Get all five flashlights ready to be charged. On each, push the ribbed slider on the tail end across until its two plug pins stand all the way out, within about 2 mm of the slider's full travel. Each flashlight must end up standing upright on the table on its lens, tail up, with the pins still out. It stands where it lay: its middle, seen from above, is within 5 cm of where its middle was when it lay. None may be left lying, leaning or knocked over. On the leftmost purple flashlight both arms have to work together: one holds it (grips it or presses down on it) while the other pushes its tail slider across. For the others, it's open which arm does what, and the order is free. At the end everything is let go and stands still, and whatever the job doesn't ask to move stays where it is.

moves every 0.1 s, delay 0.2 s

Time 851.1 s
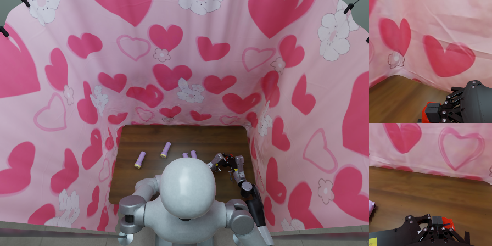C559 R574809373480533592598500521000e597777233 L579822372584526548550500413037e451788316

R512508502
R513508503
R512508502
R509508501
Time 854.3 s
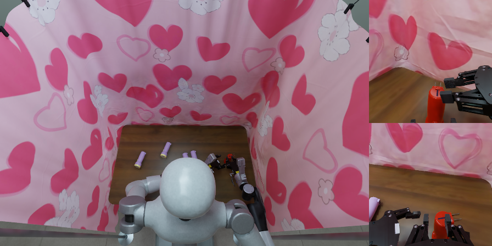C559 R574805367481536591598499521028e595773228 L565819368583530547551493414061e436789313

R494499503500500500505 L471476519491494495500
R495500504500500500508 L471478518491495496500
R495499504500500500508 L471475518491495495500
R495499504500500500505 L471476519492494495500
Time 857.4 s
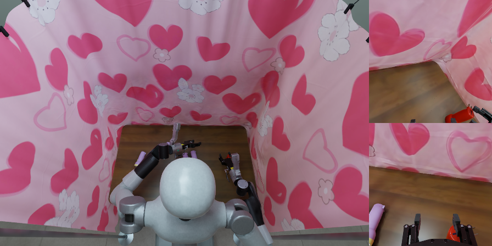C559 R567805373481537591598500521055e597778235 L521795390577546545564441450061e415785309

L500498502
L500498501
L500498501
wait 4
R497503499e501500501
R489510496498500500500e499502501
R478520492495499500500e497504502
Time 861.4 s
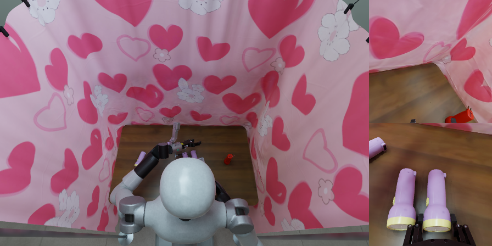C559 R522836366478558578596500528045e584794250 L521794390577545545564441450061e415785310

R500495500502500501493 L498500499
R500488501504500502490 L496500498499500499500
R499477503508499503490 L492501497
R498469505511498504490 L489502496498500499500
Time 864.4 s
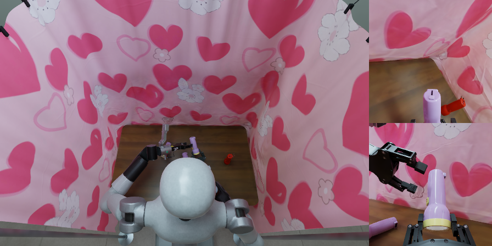C559 R519809379463480591593498537045e585796257 L509795385582541539557432453061e404782302

L518507508
L509504504500500500493
L504502501500500500493
L501501501500500500486
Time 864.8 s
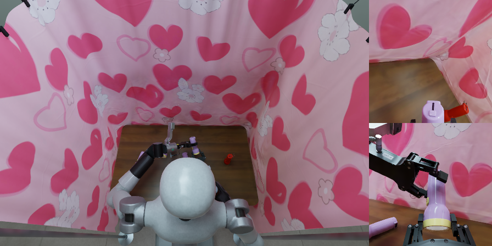C559 R519809379463479591593498537045e585796258 L517798389582542538556432453059e411784307

L501501500500500500486
L500501500500500500486
L501501500500500500486
L501501500500500500486
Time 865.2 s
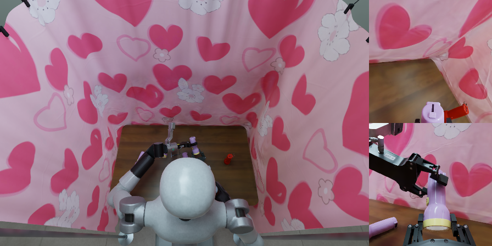C559 R519809379463479591593498537045e585796258 L517798390582542539556432454042e411784307

L501501499499501500486
L501501499499501500486
L501501499500500500493
L501501499500500500493
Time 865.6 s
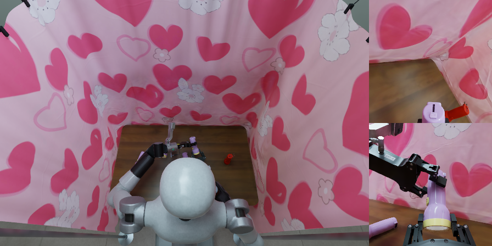C559 R519809379463479591593498537045e585796258 L517799390582542538556432454037e411784307

R500501499500500500518 L501501499500500500493
R500501499500500500518
R502502495499501500514 L501501499503501502490
R504503490497501499500 L501502499506502503490
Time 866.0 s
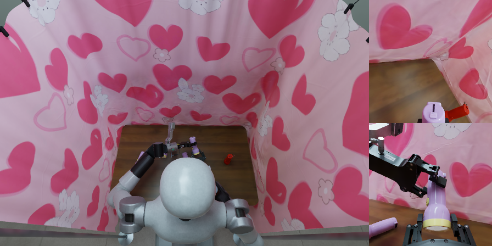C559 R519809379463479591593498537058e586795257 L517799390582542538556432454037e411784307

R507504483494502498500 L502504498512503504490
R511504478492503498500 L502506497516503506490
R510499478489504497493 L502511493517504507490
R508494481487505497493 L502513492517504506490
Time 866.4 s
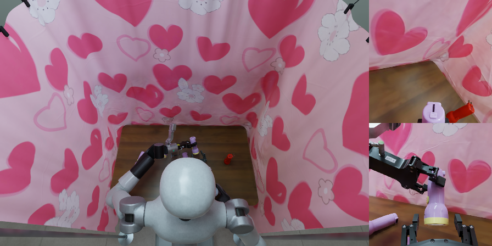C559 R521810374465486593594499535061e588793252 L517800390581540543559444442037e409784306

R506488484487505497486 L502515491517504506490e494502489
R506488486486505497486 L503516490517504507490e496503489
R504488491486505497486 L506518488517503506490
R501489495487505497486 L509520487517503506490
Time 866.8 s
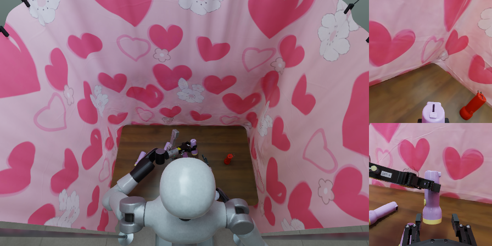C559 R524807368472507596596500528046e590788244 L517805388580535549559467427037e407784303

R498489499487505497486 L512523484516504506490
R495491501488505497486 L512523485514504506490
R496491503493503499486 L509518489508502504490
R495495506496502500486 L507515493505501502490
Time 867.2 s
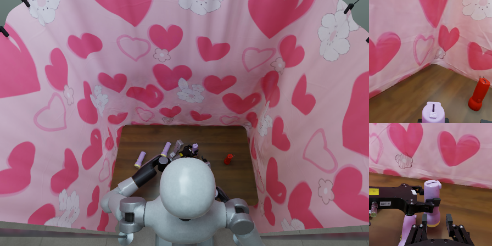C559 R524805367480527594598499521027e588789242 L521813383580529553557491419037e406785300

R496500507496502499486 L506514495506501502490
R495500507497502500489 L505514495505501502490
R497500504498501500491 L503509497
R498503504499500500494 L502507499
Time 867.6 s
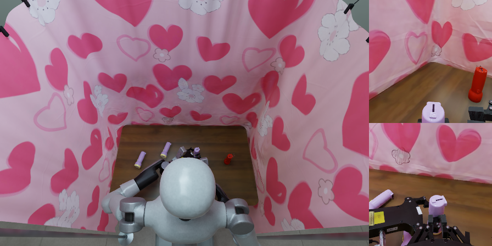C559 R522803369482533593598500519008e583792244 L523818381580526554556499417037e408786300

R498505505 L501506499
R497506506 L501507499
R497505506 L501507499
R497505505 L501507499
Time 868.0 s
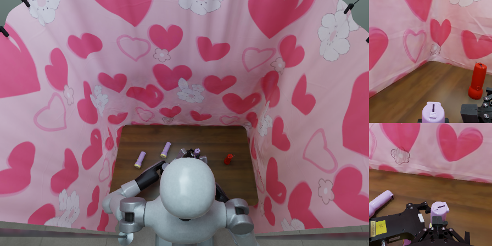C559 R522804371482533593598500519000e581794246 L523820381580526555557500418037e408787299

R497505505 L502507499
R498504503 L501504499
R499502501 L501503498
L501503498
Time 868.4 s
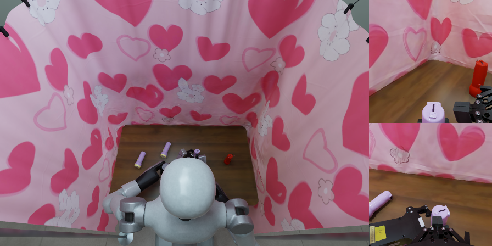C559 R521806373483533593598500519000e580795248 L523822381580526555557500418037e409787299

L501502498
L501502499
L501502499
L501502499
L501503498
L501503498
L500502499
L500502499
L500502499
L500502499
R498501507 L500502499
R497502515 L500502499
R497501519 L500502499
R498501520 L500502499
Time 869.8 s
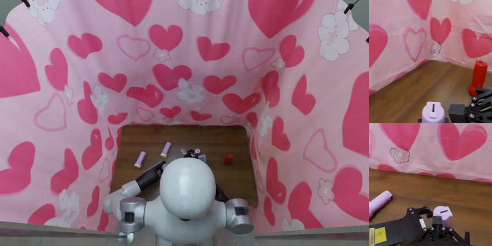C559 R520807375482534592598500519000e579796250 L524822381580526555557500418037e409787299

R499505513 L500502499
R501509507 L500502499
R501509502
R501506501
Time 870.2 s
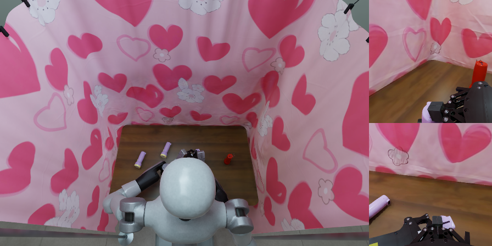C559 R519809380482533593598501519000e577798254 L524822381580526555557500418037e409787299

R504506502
R507506503
R510506504
R512505505
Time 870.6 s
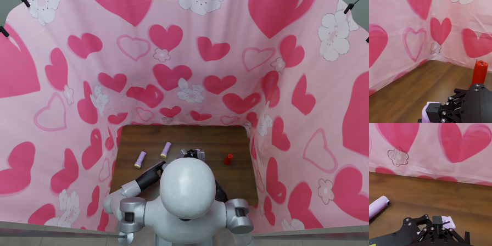C559 R519809381482532593598501519000e577798255 L524822381580526555557500418037e409787299

R512505505
R512505505
R509505503
R507505502
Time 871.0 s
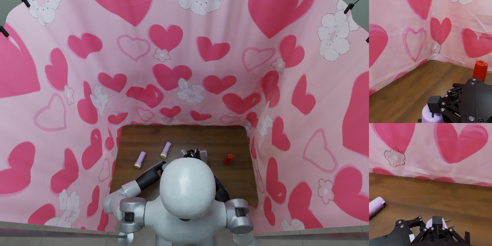C559 R523809383481532593598501519000e578798255 L524822381580526555557500418037e409787299

R507498502
R507490502
R504489493
R499489486
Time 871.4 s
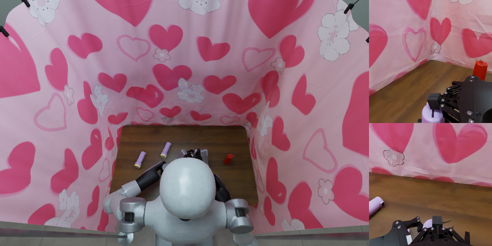C559 R524809383482534592598500519000e579797255 L524822381580526555557500418037e409787299

R498496483
R499497486
R500498489
R500498491
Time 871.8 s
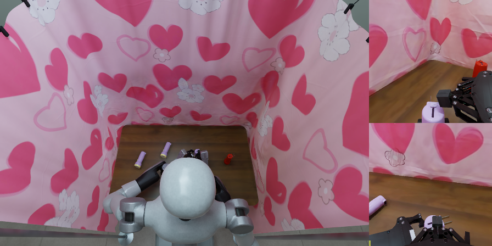C559 R523806378482534592598500519000e580796252 L524822381580526555557500417037e409787299

R500498492
R499497492
R500497492
R500497493
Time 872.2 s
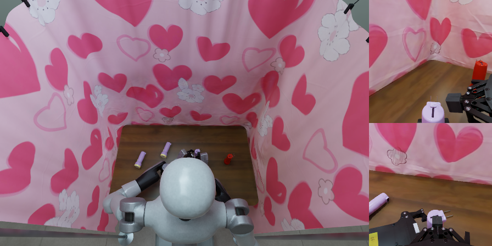C559 R523805375482534592598500519000e580795249 L524822381580526555557500417037e409787299

R501498496
R501499498
hold
hold
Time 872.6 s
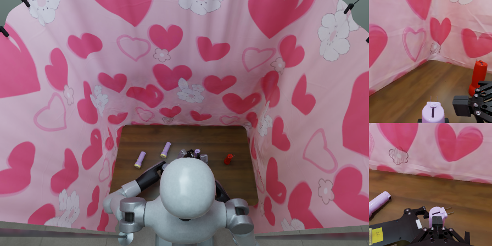C559 R523805373482534592598501519000e581794248 L524822381580526555556500417037e409787299

hold
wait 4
R503503500499500499533 L500501500500500500523
R505507499498499499533 L500501500500500500523
R511514497495498499540 L499498500500500500521
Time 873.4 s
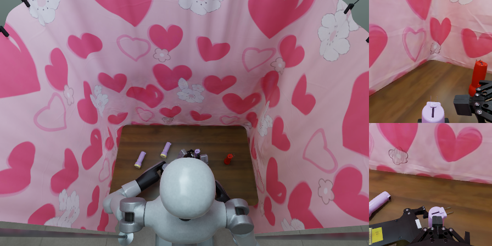C559 R523805373483534592598500519007e582794247 L524823380580527554556500417041e409787299

R516519496493497498531 L498494502501500499507
R519521495493497497526 L490490497
R518521495493497498515 L483487492
R509519491493497498506 L479483491499498499500
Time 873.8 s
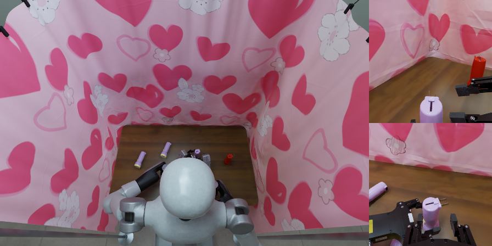C559 R528812371480542589597500522056e585792246 L522824378580528553555500417061e407786298

R501517488494498497500 L479480493496498499500
R488514483495498498500 L486475501492497499500
R480511481495498499500 L494471509488496498500
R476510479495497500500 L500465515487496497500
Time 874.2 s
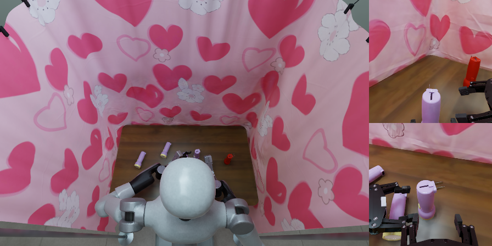C559 R529818367479550584597498526062e588790245 L515820374579533552557493418061e401783296

R476509480495497500500 L501464517487496498500
R479509481496498499500 L502466517488496498500
R482506485497499500500 L502469515490497498500
R485506487497499500500 L502473513492497498500e513506509
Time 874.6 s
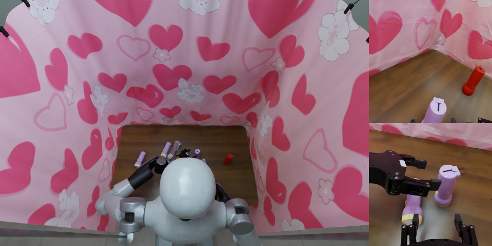C559 R520822359476555580596499529062e585791243 L515811378576544547561474425061e402782299

R491504493 L501479510497498498500e510505504
R492504494498499500500 L502482508498498497500
R493505493 L501486506496498498500
R493505493498499499500 L501485508497498499500
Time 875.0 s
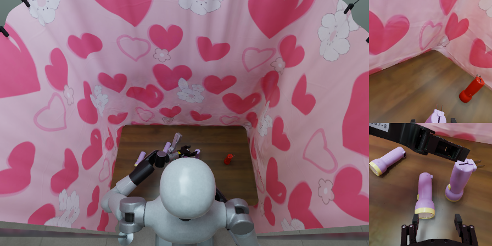C559 R516823355475557578595500530062e583791242 L515806380576548544563466430061e406784302

R494505494 L500485509498498499500
R494503496 L499486508498498498500
R494503496499500500500 L499487508498498498500
R494503495 L499488508497498499500
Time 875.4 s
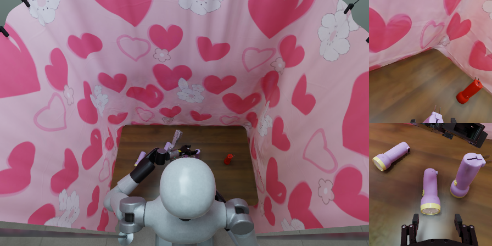C559 R514824353475559577595499531062e582791242 L516803381575551542563462433061e408784304

R496504496498499500500 L500488507
R498503497 L500489507
L499492505
L498493505
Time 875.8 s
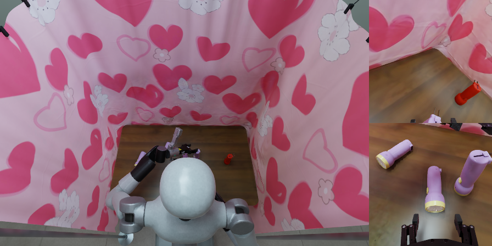C559 R512826352475560576595500532062e581792242 L516801382575552541564459435061e410785305

L499493505
L499493504
L499493504
L499493504
L499493504
L499493504
L500495503
L500496502
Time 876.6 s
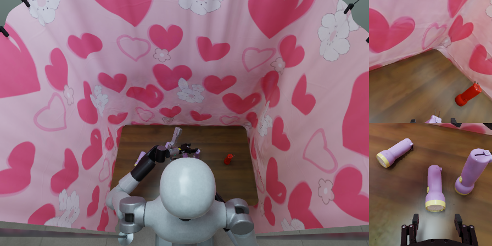C559 R512826352475560576595500532062e581792242 L516800383575552541564459435061e410785305

L500497501
L500498501
L500498501
L500498501
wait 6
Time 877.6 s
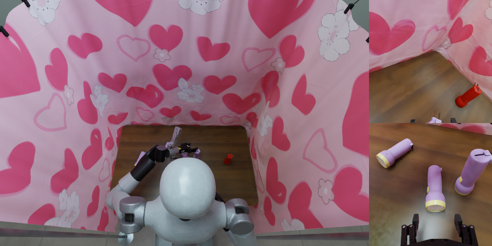C559 R512826352475560576595500532062e581792243 L516800383575551542564459435061e410785305

R498504504
R496509508
R494518516
R492523521
R493519522 Le496495504
R494514520 Le495494504
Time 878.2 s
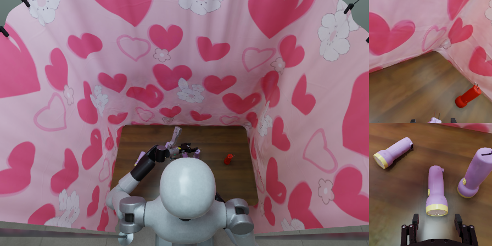C559 R509831357474560576595500532062e578794246 L516799383575551542564459435061e410784306

R496508515 L499502500
R497506510 L499502499
R498503505500500500493 L499502499
R500502502500500500493 L500502499
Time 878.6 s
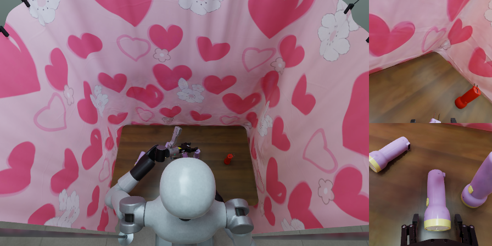C559 R508835363475560576595500532062e575797251 L516799384575551542564459435061e409783307

R500501500500500499486 L500502499
R500502499500500499486 L500502499
R500502499500500500486 L500502499
R501502500500500500486 L500502499
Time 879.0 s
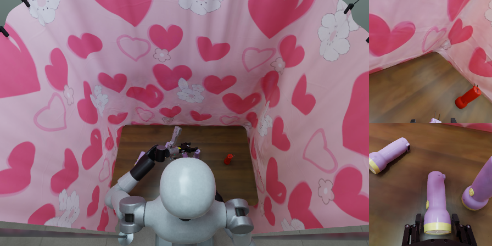C559 R507835364475560576595500532047e575798252 L516799384575551542564459435061e409783307

R501502499500500500486 L500502499
R501502499500500499493
R501502499499500499493
R501495500502501500493 L498500500499500500500
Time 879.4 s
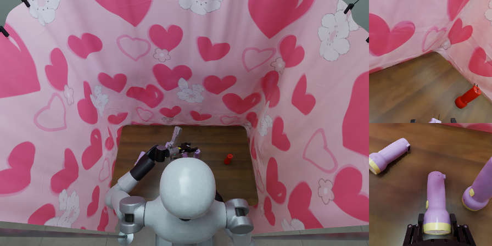C559 R507835364474560576595500532045e575798252 L516799384575551542564459435061e409783306

R501487501504501501490 L496498500
R500476504508502503490 L491495501497499500500
R500468506512503505490 L489492502496499500500
R500473508515504506490 L488491503496499499500
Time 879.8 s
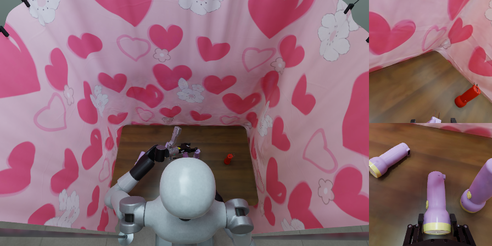C559 R507831365475556579595500531045e575797251 L515799383575552541564458436061e408783306

R500480510516504505490 L487491503497498499500e489490504
R500487510515504505490 L486491503497498500500e487488504
R500488511516504505490 L486491503497499501500
R500488511516505505490 L487491503496499500500
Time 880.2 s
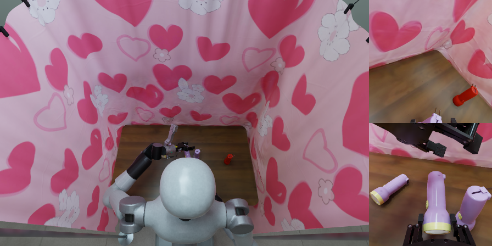C559 R507819370476532592597502524045e576797250 L510796384575554539565453440061e406781307

R499488512516505506490 L486491504496498499500
R499487513516504506490 L486492504497498500500e488488503
R500489512515504505490 L487493503497498500500e487485504
R499492508510503503490 L490495503
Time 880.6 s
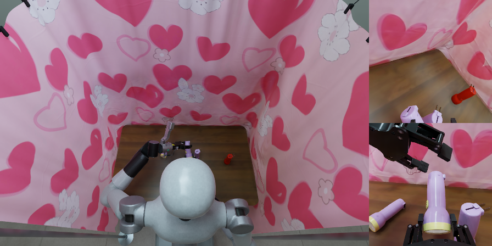C559 R508813374481510598598504519045e575798251 L506792384575555537565449444061e403778308

R498494506508502502490 L493496502499499500500
R499493506508502503490 L494496501498499500500
R500495506507502503490 L494496502e492489504
R499495505506502502490 L495496502499499500500e491487504
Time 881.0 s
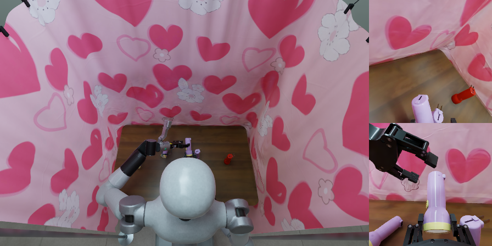C559 R508809378485492599599507516045e571799255 L502791385574556536566447447061e399774309

R499495504505501501490 L495498502
R499495504505501502490 L495498501499500501500
R500495504506501502490 L495498501
R499497503504501501490 L495498502499499500500
